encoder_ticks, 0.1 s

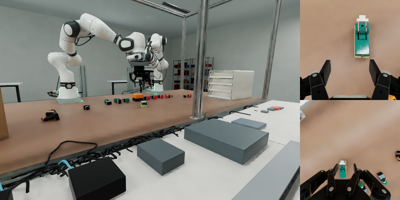R joints 6 37 32 -89 -21 121 75, 594 -158 164, 1 1 -100, -53 -85 -2, 61. L joints -46 25 0 -117 123 168 -137, 447 18 124, 61 -36 -71, -50 -87 1, 67. Camera 1474 -734 245, -78 60 -17, 61 80 1
2119,2470,2408,1035,1804,3428,2899,61,1522,2337,2047,721,3447,3956,494,67

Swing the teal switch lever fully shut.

2095,2419,2424,1000,1822,3405,2873,60,1529,2278,2054,688,3408,3961,544,68
